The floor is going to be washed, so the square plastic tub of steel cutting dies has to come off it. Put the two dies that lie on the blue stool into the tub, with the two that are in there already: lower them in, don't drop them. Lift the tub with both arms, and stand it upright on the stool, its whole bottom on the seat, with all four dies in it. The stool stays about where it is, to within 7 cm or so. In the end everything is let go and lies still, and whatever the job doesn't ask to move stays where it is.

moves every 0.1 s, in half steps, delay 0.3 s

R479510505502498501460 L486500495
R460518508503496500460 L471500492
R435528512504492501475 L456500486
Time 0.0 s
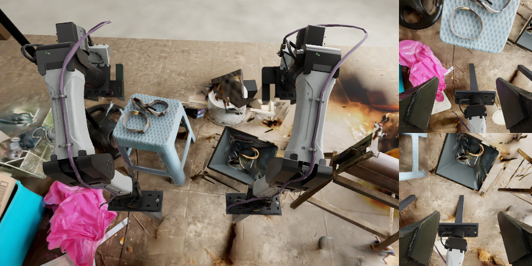C562 R565641356501589545600499499087 L426639358499588547600501501087

R425524512510494500500 L453500483
R429516513514498501500 L457500481500508497500
R431514517517502500500 L478500486500510497500
R430516521517504500500 L496500492500510497500
R428520522516502502500 L509500494498510496500
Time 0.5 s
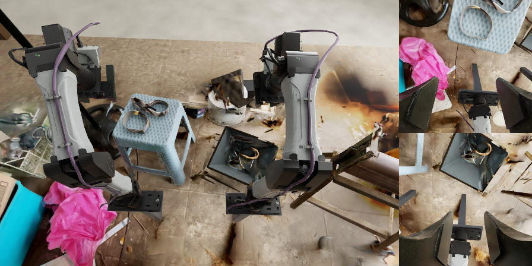C562 R554648358497591542600500508046 L417639357496588547600502505087

R453508518514506501500 L511502495498508496500
R454506519516506502500 L511500495498508496500
R447508519516504502500 L511502495498508496500
R430518518515500503500 L509502494498506496500
R449510515513502502500 L508500496
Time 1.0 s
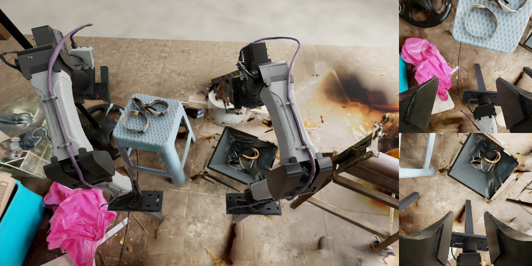C562 R539654360494589546599499513046 L414639356496588547600503503087

R452510519515504503500 L505500496
R446516523513504502500
R431526524512502504500
R446518520510502503500
R448524524509504501500
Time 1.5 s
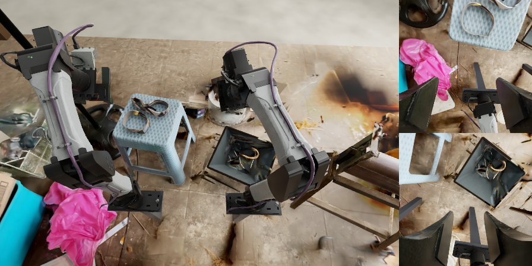C562 R527659362492586550598499517046 L416639355499588547600501500087

R442526525509504501500
R427534526509500501500
R445528522506500502500
R446526523508502503500
R442526525510502503500
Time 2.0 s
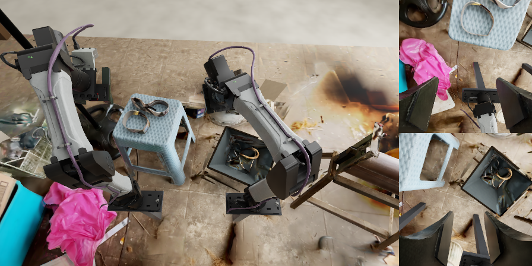C562 R514663365488584554598499522046 L416639355499589546600500500087

R427532526510500503500
R442528519506500502500
R444528523508502503500
R440526526510502503500
R426530528510500503500
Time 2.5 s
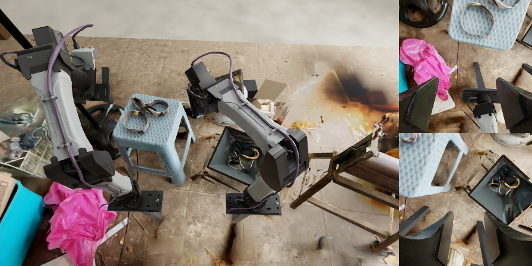C562 R501669367485582555596500527046 L416639355499588547600501500087

R442524519508500503500
R441520524509500504500
R435512529513500507500
R418520532513498507500
R431512527511500505500
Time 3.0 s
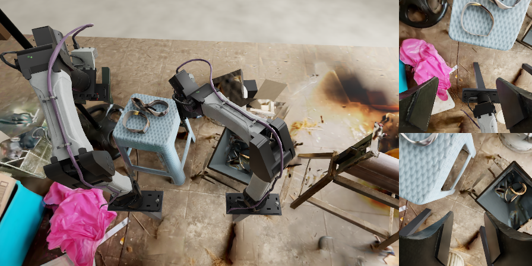C562 R490677369482581555595499532046 L416639355499588547600501500087

R432508530513500507500
R429502533514500508500
R413508536516498509500
R431508527511500508500
R431510527510500507500
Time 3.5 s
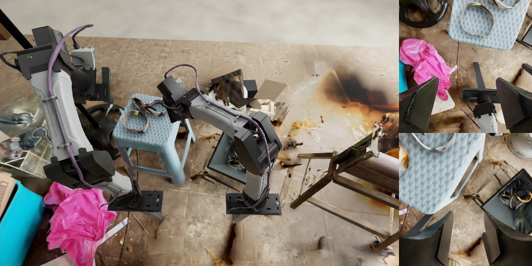C562 R478683371480580556593499536046 L416639355499588547600501500087

R428508532511500508500
R410512536514498508500
R431510524510498507500
R432514522510498507500
R430512526511498508500
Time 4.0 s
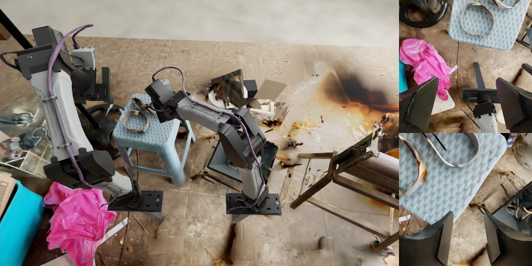C562 R465688374475577558592499540046 L416639355499588547600501500087

R418512532513498509500
R431512524511498505500
R440510518509498504500
R450506521509500504500
R452502522509500504500
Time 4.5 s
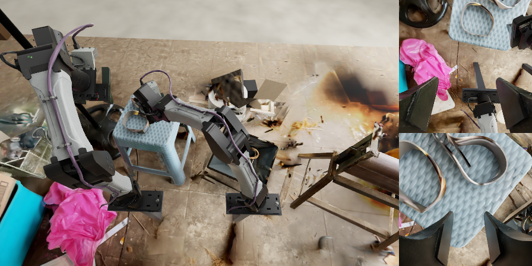C562 R452694377471575560590500544046 L416639355499588547600501500087

R457504518509500504500
R462506515508500503500
R468504514508500503500
R468502517508500503500
R471500516508500503500
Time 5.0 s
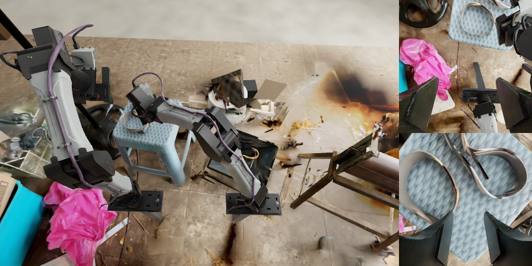C562 R444697378469573560589500546046 L416639355499588547600501500087

R469502515508500503500
R471502513506500502500
R476500512506500502500
R483498510506500502500
R490498507
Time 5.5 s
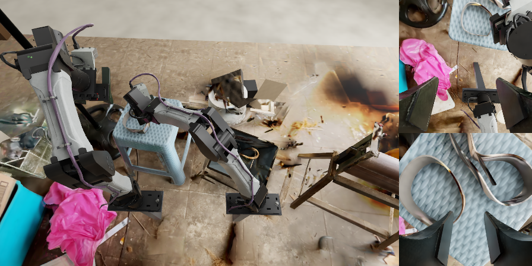C562 R441698379467572561588501547046 L416639355499588547600501500087

R490498507
R490498507
R490500507
R491500506
R494500505
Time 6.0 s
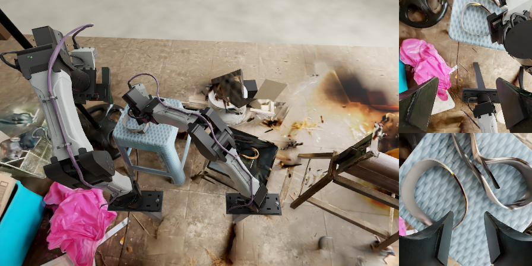C562 R439698380466572561588501547046 L416639355499588547600501500087

R495498504
R496496505
R498496503
hold
hold
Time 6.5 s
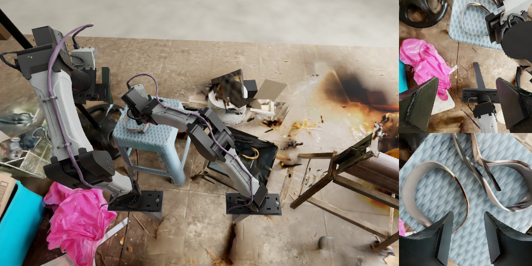C562 R438698380466571562588500547046 L416639355499588547600501500087

hold
R503504500
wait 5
R501518506498502499500
R500534510
R501548513
R500552510
R501544506
R503540502
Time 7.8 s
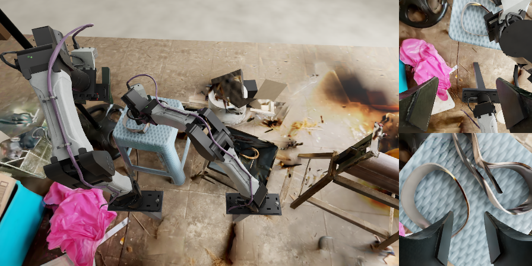C562 R438701381467571563588500547046 L416639355499588547600501500087

R503530502
R504522501
R504514501
R507512500
R508514499
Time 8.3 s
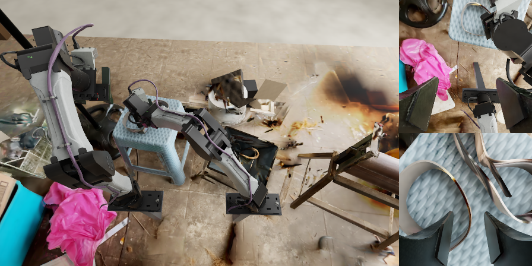C562 R437707382466570563588500547046 L416639355499588547600501500087

R508514499
R508512499498502496460
R506508499500502497460
R506506499498502499471
R505506496498500499492
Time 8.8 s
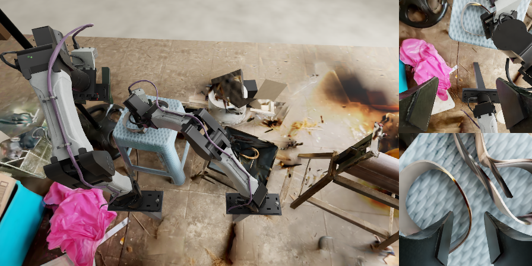C562 R437708382466570563588501547037 L416639355499588547600501500087

R505506496498500499493
R505506496498500499493
R505492496
R505478496
R505454496
R505428496
R505404496
R500378500
R491380506506500509493
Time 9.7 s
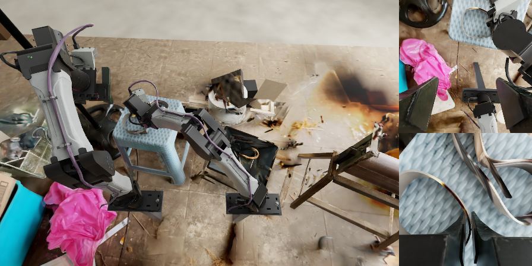C562 R437708382467571563588499547008 L416639355499588547600501500087

R486390509508500513493
R487406508508500513493
R486408509509500514493
R481406513512500518493
R478404516513500519493
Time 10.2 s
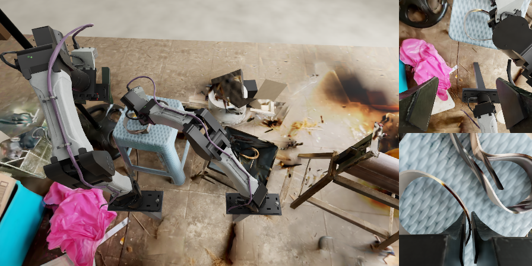C562 R440704380472576559588495547008 L416639355499588547600501500087

R479408515512500518493
R483420513510500517493
R490440507508502513493
R496474502503500507493
R497504500
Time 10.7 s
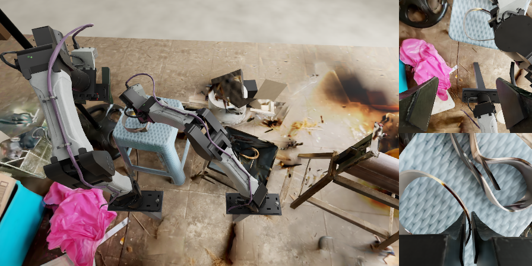C562 R439698381470574561588497547008 L416639355499588547600501500087

R497520500
R497522500
R497520500
R497520500
R497520500
R498520499
R498518499
R498518499
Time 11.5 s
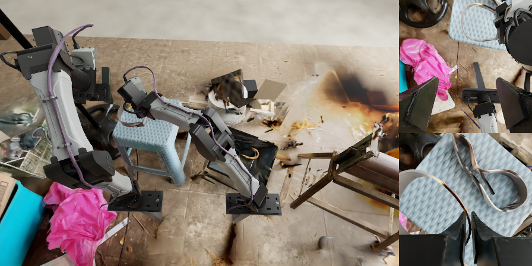C562 R438690382467570563588500547008 L416639355499588547600501500087

R497518500
R497516500
R497508500
hold
R499492502
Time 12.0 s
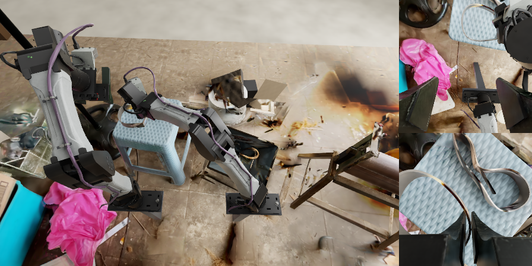C562 R438692382467571562588500547008 L416639355499588547600501500087

R499492502
R499492502
R500492500
R500494500
R500494500
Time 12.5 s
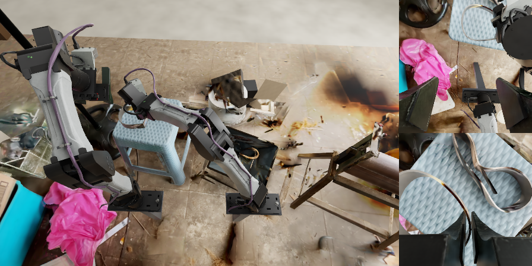C562 R438693382468571562588499547008 L416639355499588547600501500087

R500494500
R500494500
R500494500
R524496498500510500493
R548498495500520500493
R577502489500530500493
R601492489503540500493
R594472499506540502493
R591460504512542504493
R594464503512544504493
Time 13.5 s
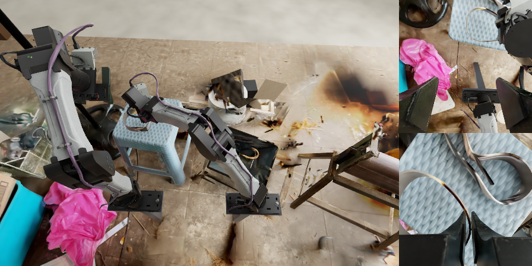C562 R444699379473574561591500541008 L416639355499588547600501500087

R596476497509542501493
R602484495507542497493
R607488496507544497493
R603488493507542497493
R606490490507544497493
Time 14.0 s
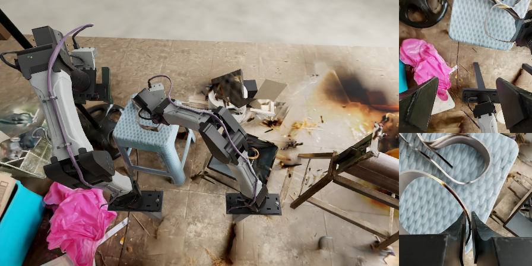C562 R459697378486573567598501520008 L416639355499588547600501500087

R610492488506544495493
R607496486505542494493
R612504485504542491493
R619512482503544490493
R620516478501542488493
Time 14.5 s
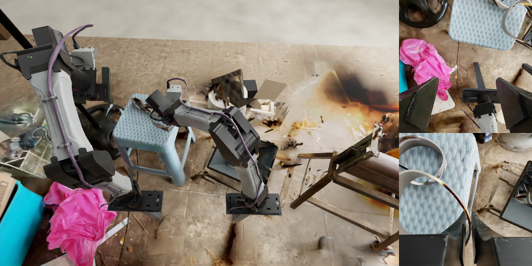C562 R474697377500573569600503497008 L416639355499588547600501500087

R621520476501542488493
R621524476502542487493
R619526475501542486493
R616532475501540486493
R615536474502540487493
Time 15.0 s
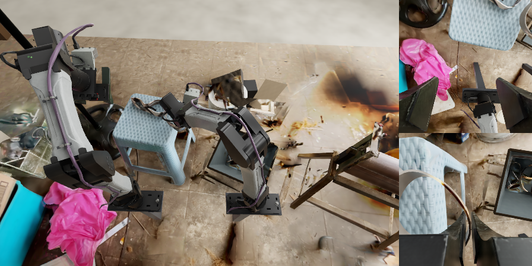C562 R490701376515573567596505474008 L416639355499588547600501500087

R616538473502540487493
R588522480504530488493
R583522484505528489493
R583530484505528489493
R597544479502532487493
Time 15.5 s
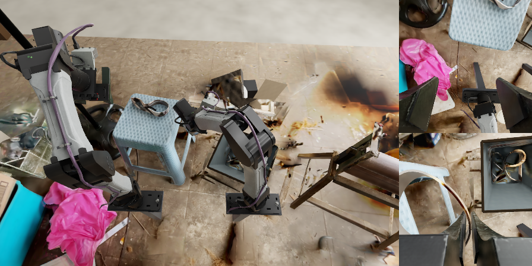C562 R507710373530574560588502452008 L416639355499588547600501500087

R584534479502526484493
R582542478502526484493
R582556475500526483493
R597574469496528482493
R587564469492524480493
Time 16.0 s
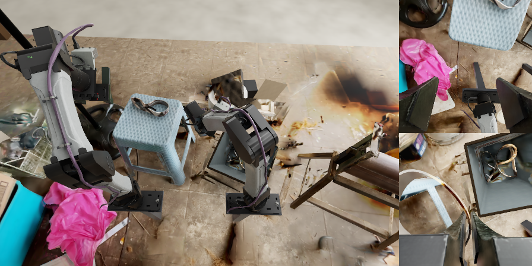C562 R517716373538574556579506439008 L416639355499588547600501500087

R585568465492522480493
R579568469494522481493
R589582466494526481493
R581568463492522480493
R581566460492520480493
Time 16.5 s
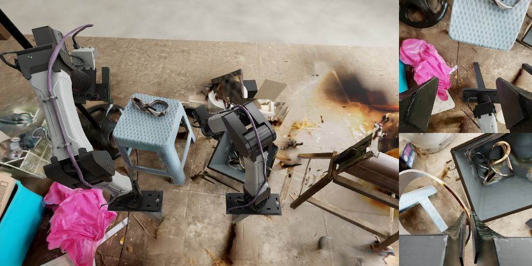C562 R526725373544574551570507429008 L416639355499588547600501500087

R580564461494520481493
R590576461492524480493
R582564455491520479493
R581564453490520480493
R578564453491520481493
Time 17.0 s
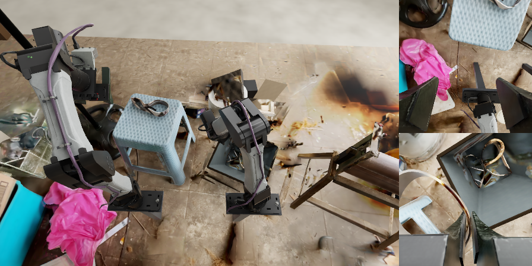C562 R535737373549574545560508421008 L416639355499588547600501500087

R588576453490524480493
R579562449488520479493
R577560447487520481493
R574558455491520481493
R579566456490522483493
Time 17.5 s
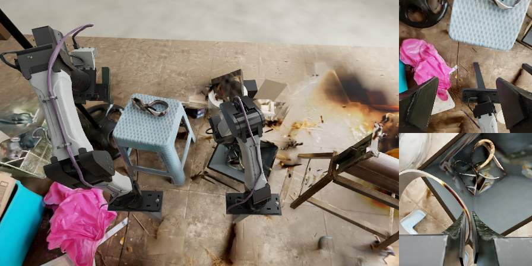C562 R545750371555574538549507413008 L416639355499588547600501500087

R573556454488518482493
R564544455488516482493
R555536461490512483493
R553536461488512482493
R553534454486512482493
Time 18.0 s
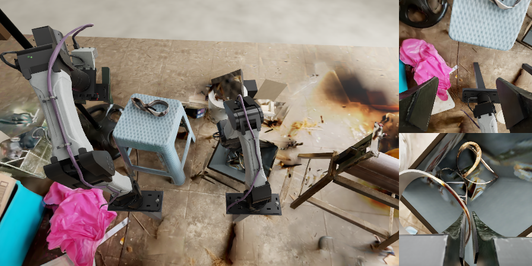C562 R554761369559575530538506408008 L416639355499588547600501500087

R549530449484510481493
R546524447484508481493
R543522447484508481493
R543522444484508481493
R543522444483508483493
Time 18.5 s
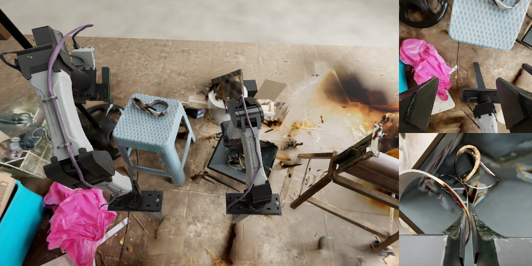C562 R558766371561574528533508406008 L416639355499588547600501500087

R543522444483508483493
R540518445481506482493
R534514446481504482493
R531510443481502482493
R529508442481502482493
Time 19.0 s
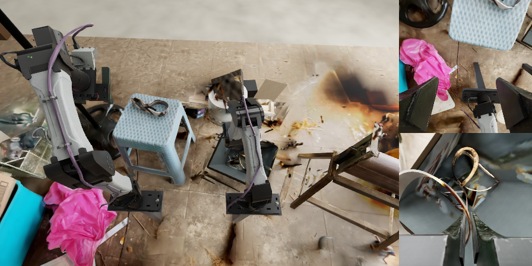C562 R560769371562574526530509405008 L416639355499588547600501500087

R531510441481502482493
R527508443482502484493
R521506451485502487493
R515502466489502492493
R508500481492500494493
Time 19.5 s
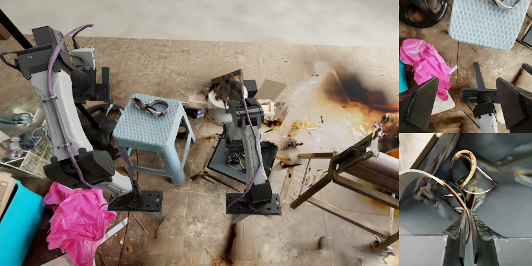C562 R562770369564573525529507405008 L416639355499588547600501500087

R503498490
R500500493
R498500496
hold
hold
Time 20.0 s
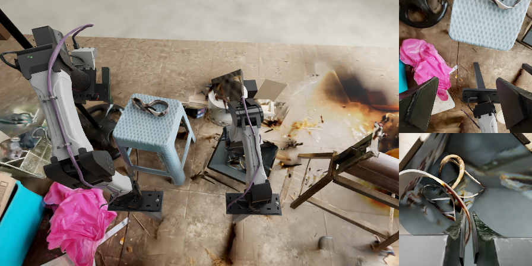C562 R565770365568571520528500404008 L416639355499588547600501500087

hold
hold
R500526510
R500552517
R500576527
R500584534
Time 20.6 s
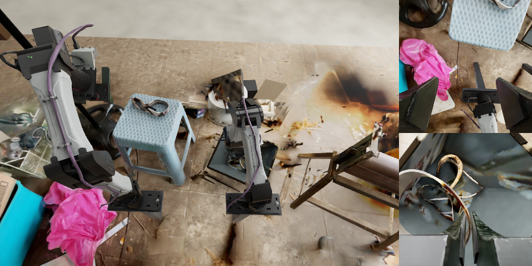C562 R565771364568571519528499404008 L416639355499588547600501500087

R501582543508500503493
R504580550510500503493
R505580551509500501493
R505582548508498503493
R503556537506498502493
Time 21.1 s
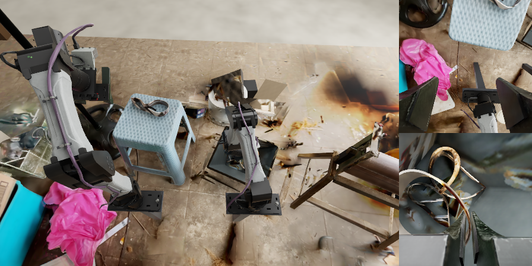C562 R565787365569571517528496404008 L416639355499588547600501500087

R505554534
R504554535
R505560541506498502493
R504542525
R505534516
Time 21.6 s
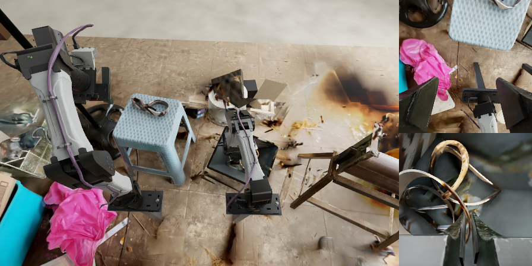C562 R566801370569571518527498404008 L416639355499588547600501500087

R504530518
R504532522
R503530517
R503524512
R503522510
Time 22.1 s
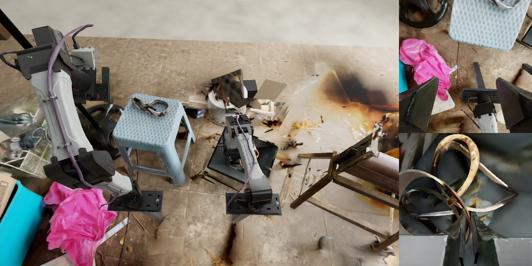C562 R566810374568570520527501404008 L416639355499588547600501500087

R505520511
R503520512
R503520512
R503514510
R503510507
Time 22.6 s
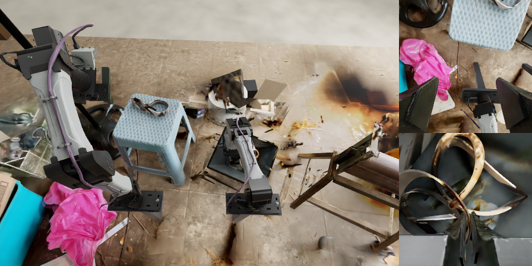C562 R567814376568570520527501404008 L416639355499588547600501500087

R503506507
R501504508
R501504508
R503504510
R501502508
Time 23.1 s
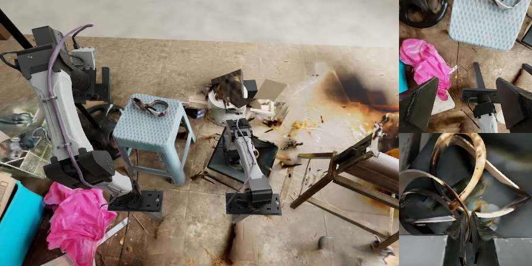C562 R567816376569570520527500404008 L416639355499588547600501500087

R499502504500498503519
R498502503500498503519
R495502504500498503515
R496502502
R496502502
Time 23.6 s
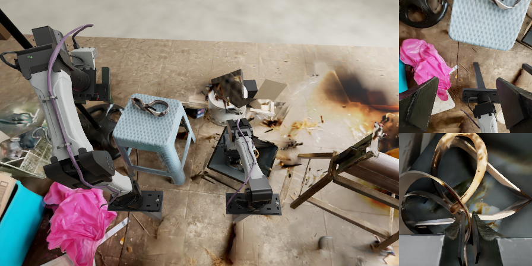C562 R568816377569570520528500404017 L416639355499588547600501500087

R496502502
R497502500
R496502499
R497502498
hold
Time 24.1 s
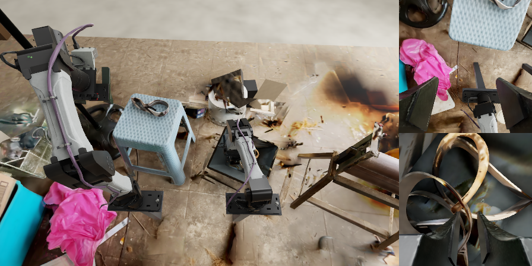C562 R568816377568570520528500404025 L416639355499588547600501500087

hold
hold
hold
R499476494
R499450492
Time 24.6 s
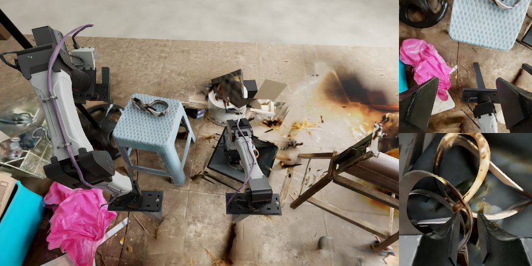C562 R567816377568571521528501404025 L416639355499588547600501500087

R495410489500500500522
R490372507506500499522
R484346518513500499514
R480338520517500500500
R477340511517500500500
R473346500514498501500
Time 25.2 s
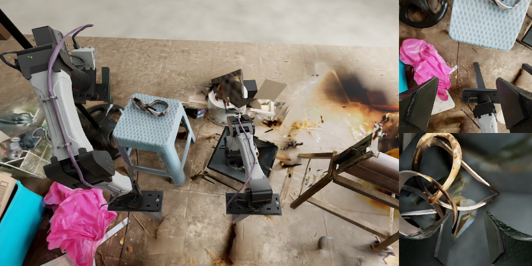C562 R568806367568572515528493404047 L416639355499588547600501500087

R462350502513492499500
R452350505510486500500
R437354516508474499500
R426358521506466499500
R419366520501458498500
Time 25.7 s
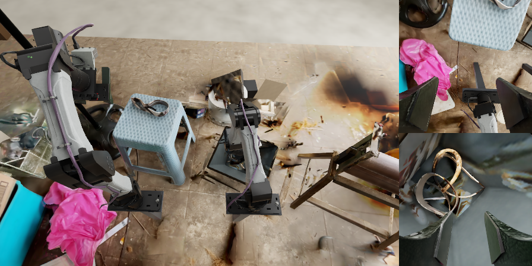C562 R564776364567572520532497405047 L416639355499588547600501500087

R418370515495454496500
R417374512494450495500
R417374509492450494500
R418376505492448494500
R418376505490448493500
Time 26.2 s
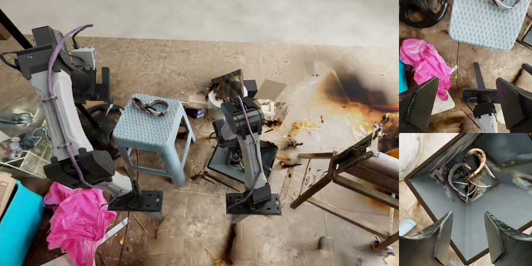C562 R548750370558570541553505416047 L416639355499588547600501500087

R418376505490446493500
R416374511492446494500
R409370516495446496500
R406370518495444496500
R402378516495442496500
